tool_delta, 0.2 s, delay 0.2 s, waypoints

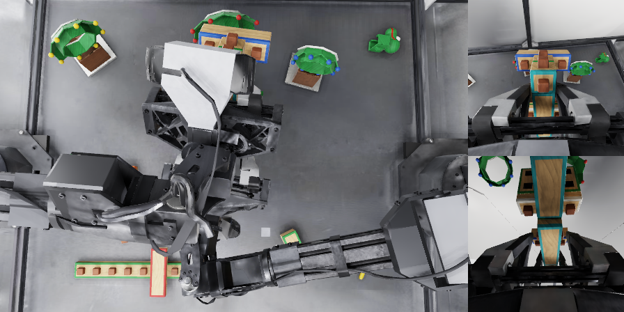R -9 485 82, 17 18 97, -98 6 16, 51. L -5 416 138, 17 63 76, 98 -7 -16, 31. Camera 712, 1 100 9, 100 -1 0

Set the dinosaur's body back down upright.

R502500488500500500501 L501501499501500501469
